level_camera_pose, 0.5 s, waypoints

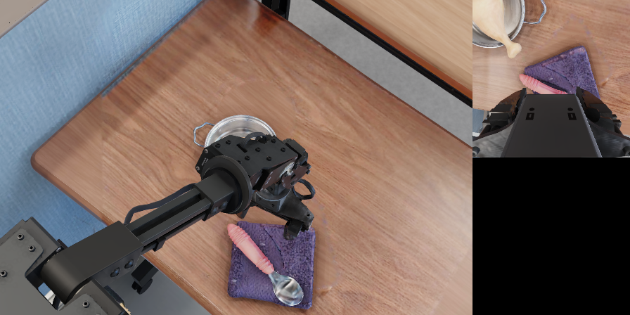R 36 757 265, 0 100 -2, 89 -1 -46, 50. Camera 855, 0 91 41, 100 0 0
R509689316500600498589499454050

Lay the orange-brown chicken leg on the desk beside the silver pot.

R503695331499600499600501506050
